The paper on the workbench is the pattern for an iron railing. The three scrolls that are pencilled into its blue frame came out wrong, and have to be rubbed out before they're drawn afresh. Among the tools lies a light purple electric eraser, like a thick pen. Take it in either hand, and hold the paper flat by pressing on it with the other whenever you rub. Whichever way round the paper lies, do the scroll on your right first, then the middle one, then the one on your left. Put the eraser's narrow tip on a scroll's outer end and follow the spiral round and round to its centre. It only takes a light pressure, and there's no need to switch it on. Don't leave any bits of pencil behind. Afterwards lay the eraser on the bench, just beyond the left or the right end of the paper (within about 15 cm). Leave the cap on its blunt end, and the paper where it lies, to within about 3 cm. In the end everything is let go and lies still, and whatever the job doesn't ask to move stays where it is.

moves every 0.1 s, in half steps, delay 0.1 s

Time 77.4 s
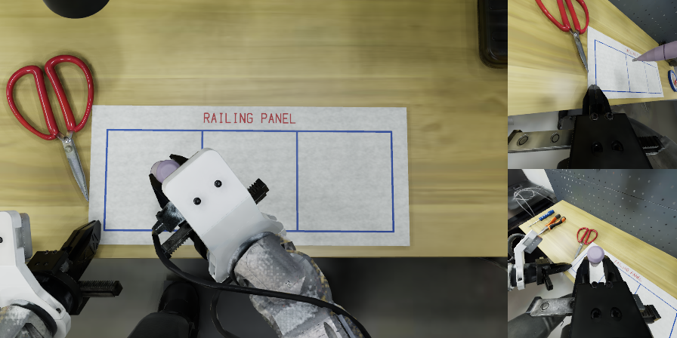C582 R484680276439550562572502569021e535649210 L464711266531563571590456500000e459647206

L502508492
L500506492
L502506492
L502506492
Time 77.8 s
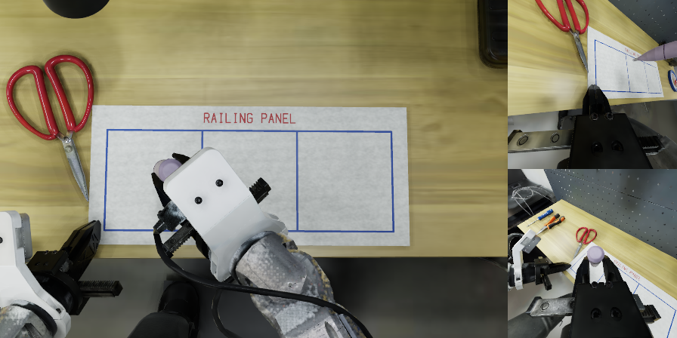C582 R484680276440550562572501569021e535649210 L464711266531563571590456500000e459647206

R530498496498510498490 L500498492
R560498491494520496490 L500490492
R560498491494520496490 L502490494
R562496495496520498490 L502470498500502500540
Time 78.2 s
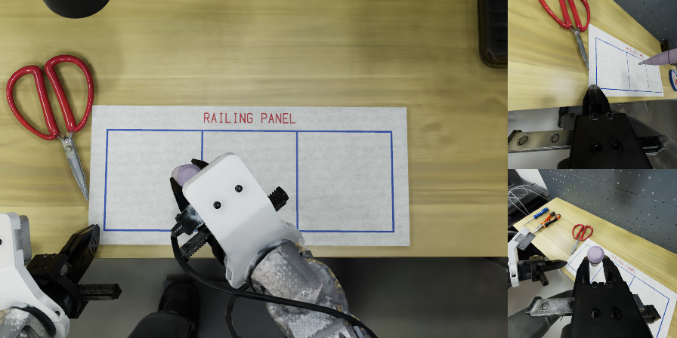C582 R490681275444552564576502565021e537649207 L464711264531565569590456502000e458647204

R570500490494522498490 L500452502502502500540
R562502491494518498490 L502452506504502498533
R562500491496518500490 L502448508506500498513
R568502489494520500490 L498446502
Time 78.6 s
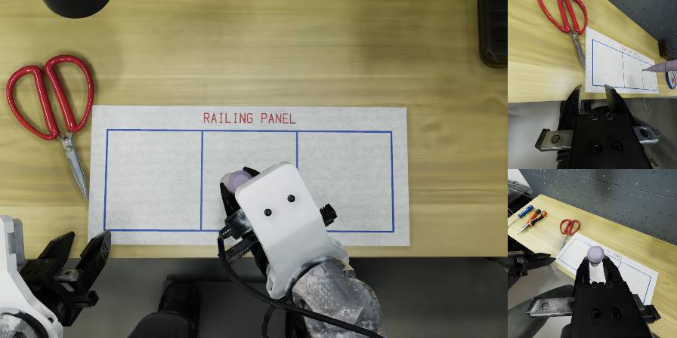C582 R501681273453555569583501556021e539648202 L464706263531567568590457502042e458645198

R560502491494516500490 L498450502506500498500
R562502493494518500490 L498450500506500498500
R569508487494518498490 L496446496
R561508485494516498490 L494452496
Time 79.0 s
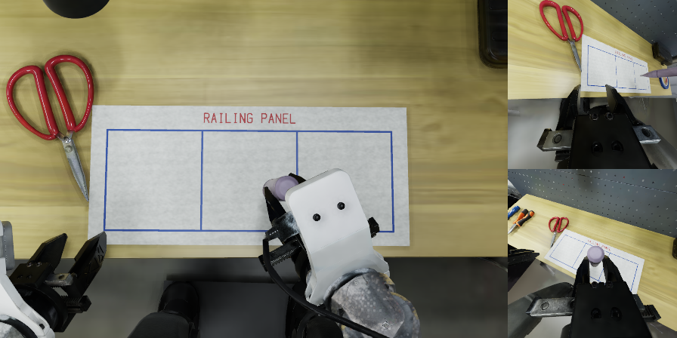C582 R512681272461558572588502547021e542647198 L463699261530567568590457502043e457644194

R564506489494518500490 L496468504
R570508489494520500490 L498484508
R563510487494518500490 L498490506
R565510487494518498490 L498490504
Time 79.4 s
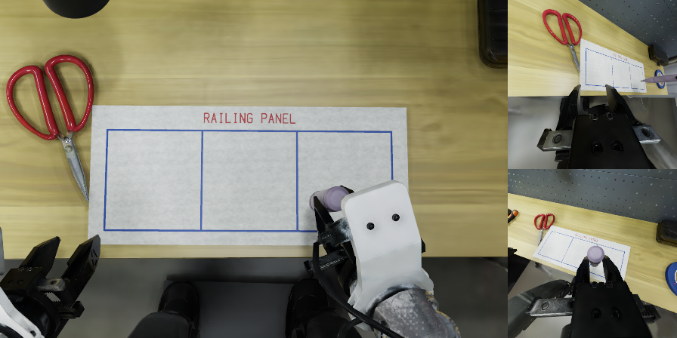C582 R523683270469561573593503537021e544646194 L463696261531566569590457502043e456642191

R574510488494520498490 L498490504
R566508489494518498490 L498490504
R568512489494520498490 L498494502
R575514484492524498490 L498496502
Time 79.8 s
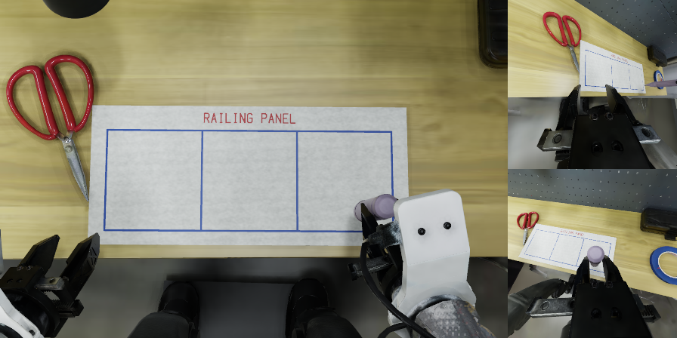C582 R533684268477563574596503527021e545645192 L463695261531565569590456502043e456642191

R567516485492522498490 L500496502
R571520484490526497490
R577524484486532497490
R563522485488526497490
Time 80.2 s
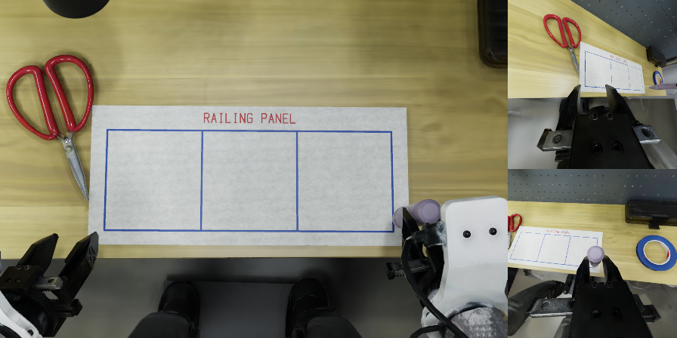C582 R544686267488566574599502514021e545644191 L463694261531565570590456501043e456642191

R552522489488530497490
R544524494486536497490
R536526508484528497490
R527526519480516497490
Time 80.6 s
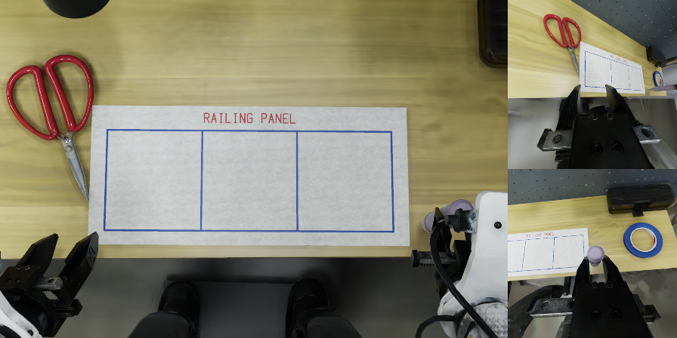C582 R551688268501570571600502497021e543646194 L463694261531565570590456501043e456642191

R520524531480506497490
R516522537478504499490
R518526535478504499490
R518530535476504499490
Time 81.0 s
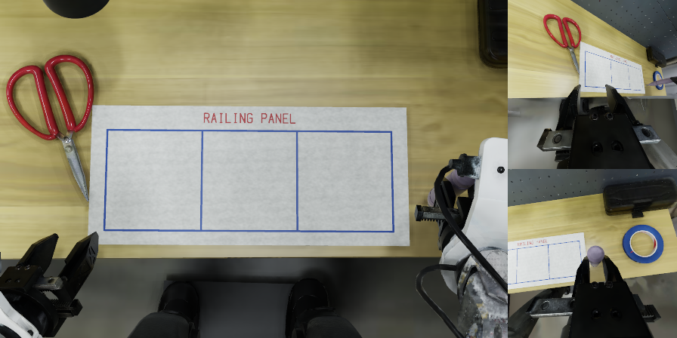C582 R553690276503576565600501494021e544648205 L463694261531565570590456501043e456642191

R516534533478504501490
R516540531478502501490
R515552519476504501490
R514564509476504499490
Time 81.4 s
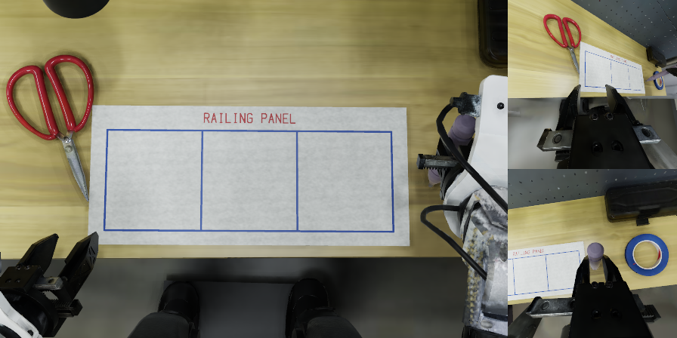C582 R553692286502580560600501494021e546648218 L463694261531565570590456501043e456642191

R514572495474504499490
R513574483472504499490
R512564469474504499490
R513554471480504499490
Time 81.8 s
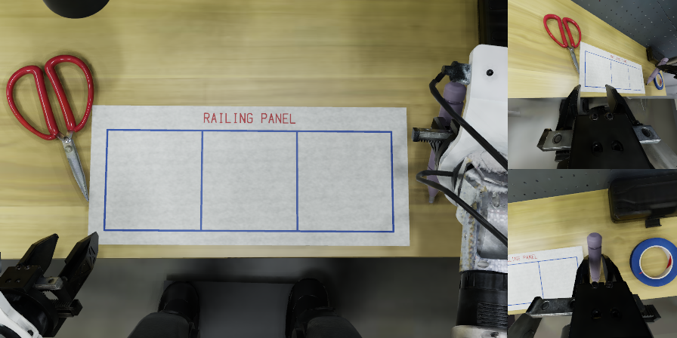C582 R554701290502586552600501494021e546645227 L463694261531565570590456501043e456642191

R512534491490502499490
R512534493492502498490
R512528491494502498490
R511526489494504498490
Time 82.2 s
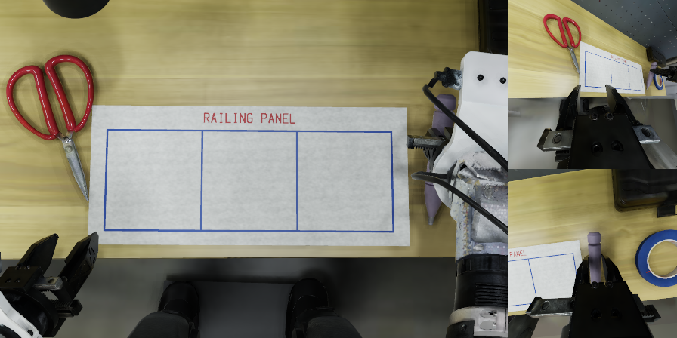C582 R554706289502588547600501494021e546644231 L463694261531565570590456501043e456642191

R511526487494504498490
R511524489
R509524490
R509522488
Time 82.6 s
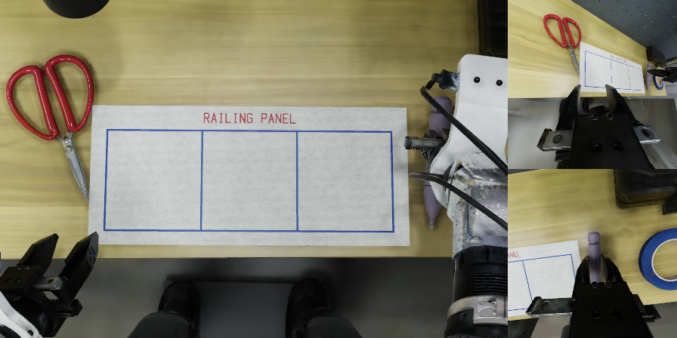C582 R554709289502588547600501494021e546643233 L463694261531565570590456501043e456642191

R509518486
R509512486
R509510484
R509510484494502500490
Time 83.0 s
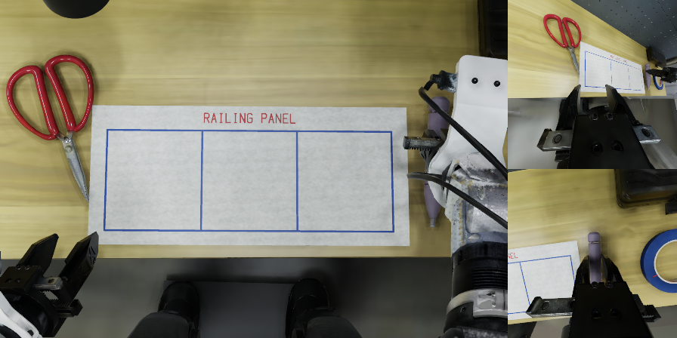C582 R554710289502588547600501494021e546643234 L463694261531565570590456501043e456642191

R509510484494502500490
R507508488
R506506492
R506504494
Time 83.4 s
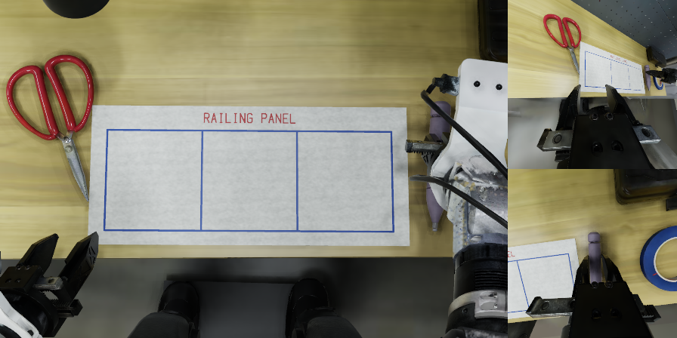C582 R554711288502589546600501493021e547643233 L463694261531565570590456501043e456642191

R504504494498500498524
R504504494498500498524
R504502496500500498519
R500496508
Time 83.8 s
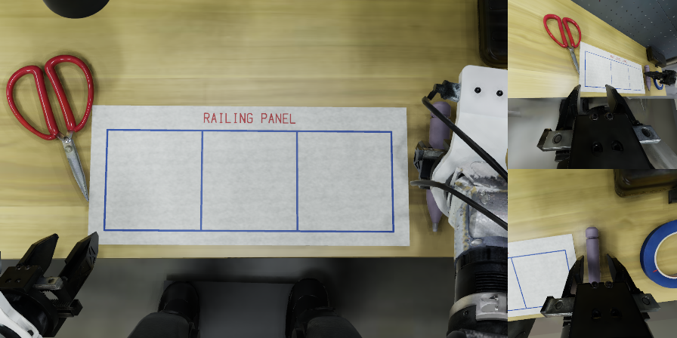C582 R555712286503590544600500493042e547643233 L463694261531565570590456501043e456642191

R500496508
R500496506
R498496506
R500482498
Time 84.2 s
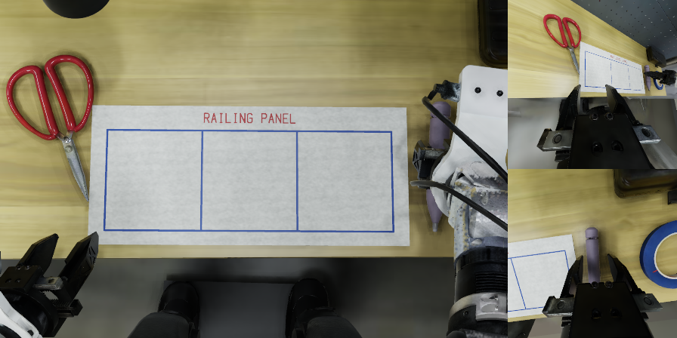C582 R555712287503589545600500493043e547643232 L463694261531565570590456501043e456642191

R497472488
R495450482
R491438480
R491430476
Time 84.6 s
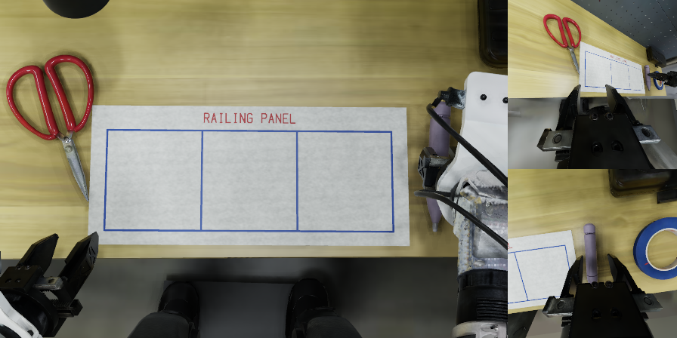C582 R556708284505589544600498493043e547645227 L463694261531565570590456501043e456642191

R491428474
R491452482
R492478492
R494496498
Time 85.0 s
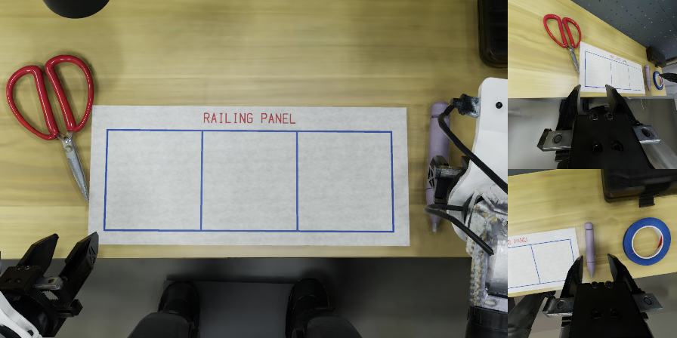C582 R556698280505589545600498492043e547647221 L463694261531565570590456501043e456642191

R496500498
R496500498
R496500498
hold
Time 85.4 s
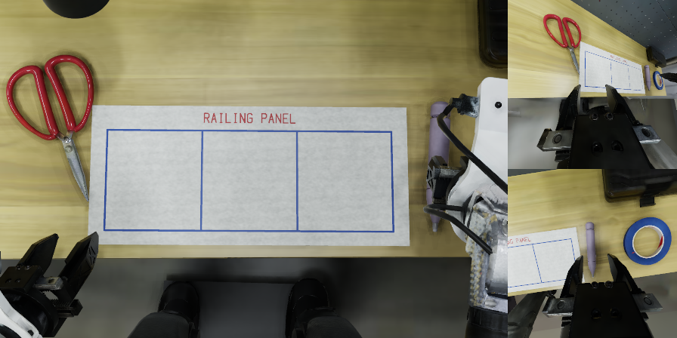C582 R555697280505589545600499492043e547647221 L463694261531565570590456501043e456642191

hold
hold
hold
hold
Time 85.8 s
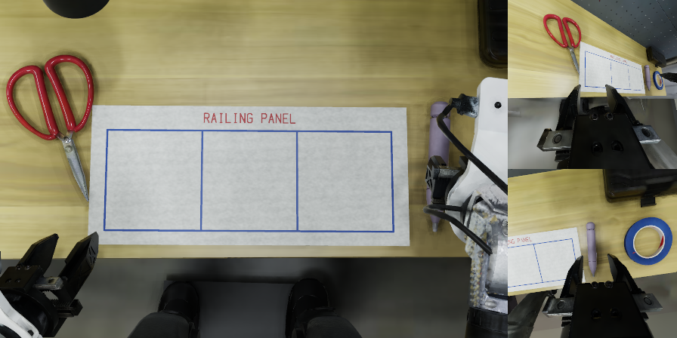C582 R555697280504589545600499493043e547647220 L463694261531565570590456501043e456642191

hold
hold
hold
hold
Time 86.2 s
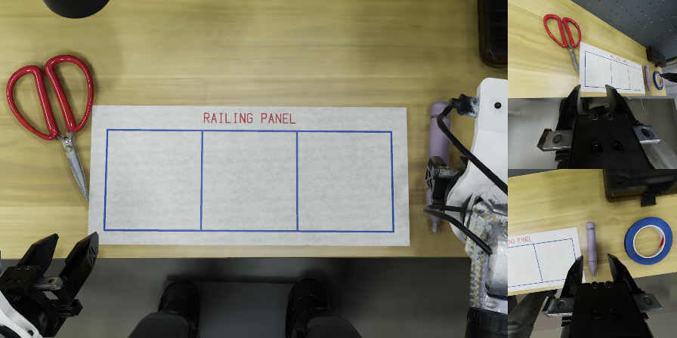C582 R555697280504589545600499492043e547647220 L463694261531565570590456501043e456642191

hold
hold
hold
hold
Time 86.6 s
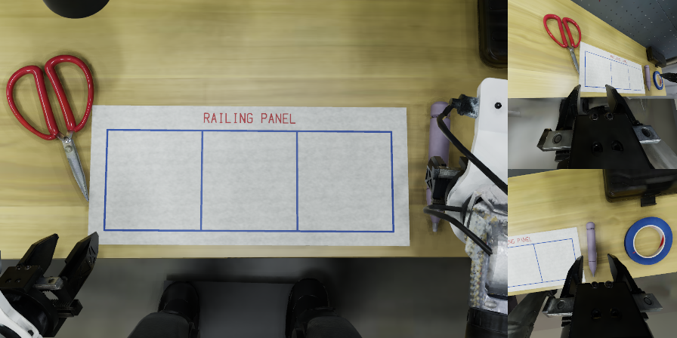C582 R555697280504589545600499492043e547647220 L463694261531565570590456501043e456642191

done
